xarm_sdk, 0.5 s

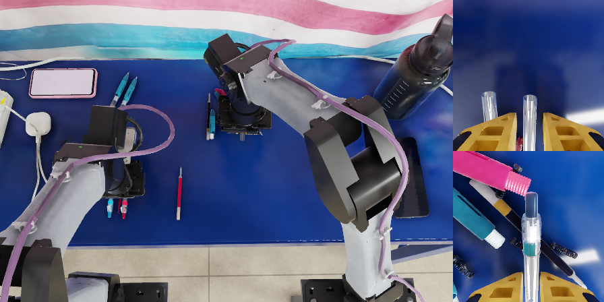R 342 -23 12, 2 0 -100, -7 -100 0, 9. L 228 211 13, 15 0 -99, 0 -100 0, 16. Camera 1 25 847, 33 -2 -94, -2 -100 1
right.set_servo_cartesian([341.9, -23.5, 12.3, -179.9, -0.9, -3.8])
right.set_gripper_position(78)
left.set_servo_cartesian([227.8, 211.4, 12.7, -179.9, -8.8, -0.3])
left.set_gripper_position(142)

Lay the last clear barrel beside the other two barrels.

right.set_servo_cartesian([352.4, -16.0, 47.3, -179.7, -1.2, -3.8])
right.set_gripper_position(0)
left.set_servo_cartesian([230.5, 228.8, 85.9, -180.0, -7.8, -0.3])
left.set_gripper_position(140)
